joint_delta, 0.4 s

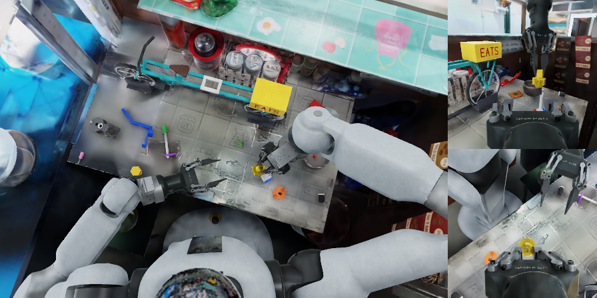R joints 80 37 -122 126 45 -6 -56, 274 -158 180, -14 33 -94, 85 53 6, 20. L joints 84 -44 -15 -132 -29 21 37, 280 -42 161, 23 -94 -25, -97 -25 5, 58. Camera 160 -41 1182, 17 -1 -98, -6 -100 0

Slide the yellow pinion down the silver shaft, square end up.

R396475533417527656502487 L517485490467494532463501
